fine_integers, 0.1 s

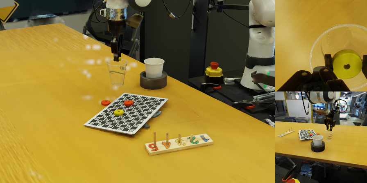R 591 -204 131, -1 -3 -100, 52 85 -3, 37. Camera 1057 1198 614, -34 -85 -40, -93 37 0
59092,-20416,13065,8530,30225,-471,3684

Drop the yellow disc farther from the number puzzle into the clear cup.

59384,-20396,12871,8381,30319,77,12
